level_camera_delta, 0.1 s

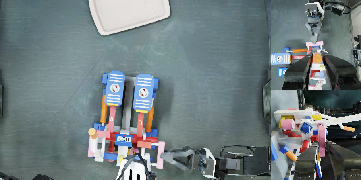R 84 749 -137, -100 -1 9, 1 -100 1, 11. L 44 608 -161, 51 85 11, -8 17 -98, 13. Camera 871, 2 100 3, 100 -2 0

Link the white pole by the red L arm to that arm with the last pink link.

R498500499500501500489 L500500500500500500488
